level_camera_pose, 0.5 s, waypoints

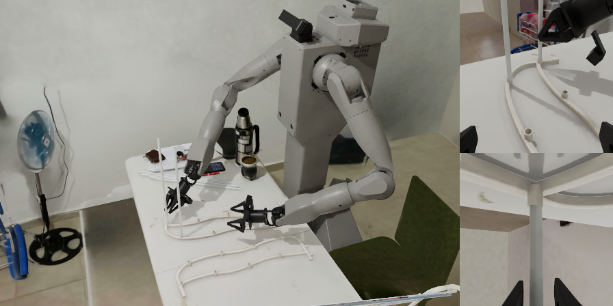R -279 1331 1483, -52 57 -63, 77 0 -64, 23. L 7 1306 1415, -97 15 17, 17 0 99, 89. Camera 1421, 0 56 83, 100 0 0
R430833621448557437577500436023 L502826604403515517517500599089

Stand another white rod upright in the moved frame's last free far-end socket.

R449811648470587461553482417024 L502826604403515517517500599090
